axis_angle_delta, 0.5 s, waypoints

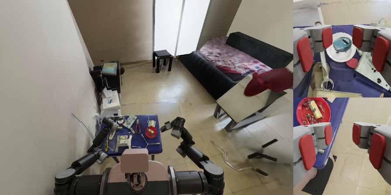R 455 -217 154, 32 13 -94, 36 -93 -1, 45. L 672 255 71, 59 -5 -81, -8 -100 1, 35. Camera -84 -58 1225, 67 0 -74, -3 -100 -3

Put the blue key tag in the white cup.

right position: 0.0 0.0 0.0; rotation: 0.81 -0.37 0.46 0.1; gripper: 4.6
left position: 0.0 0.2 -0.6; rotation: 0.41 0.91 0.04 0.2; gripper: 3.4
